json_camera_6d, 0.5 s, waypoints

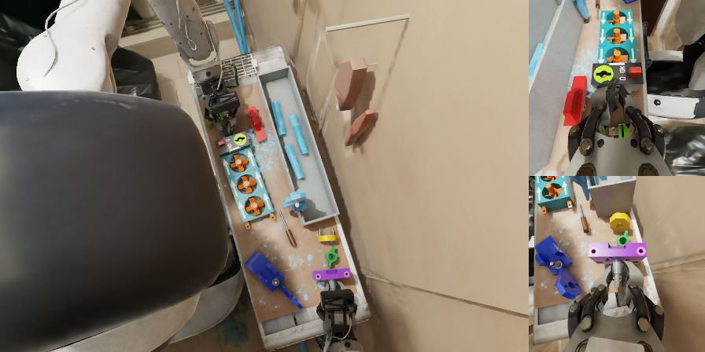R 167 273 967, -6 -69 72, 100 -7 1, 15. L -98 -116 1052, 29 90 34, -94 33 -7, 0. Camera 1056, 0 -19 -98
{"right": {"position": [0.167, 0.273, 0.967], "rotation": [-0.044, -0.722, -0.691, 0.997, -0.072, 0.011], "gripper": 0.015}, "left": {"position": [-0.098, -0.116, 1.052], "rotation": [0.170, 0.297, -0.940, -0.941, 0.332, -0.066], "gripper": 0.000}}

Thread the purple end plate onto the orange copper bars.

{"right": {"position": [0.073, 0.201, 0.943], "rotation": [-0.131, -0.704, -0.698, 0.974, -0.223, 0.043], "gripper": 0.000}, "left": {"position": [-0.098, -0.116, 1.052], "rotation": [0.171, 0.297, -0.939, -0.941, 0.332, -0.066], "gripper": 0.000}}
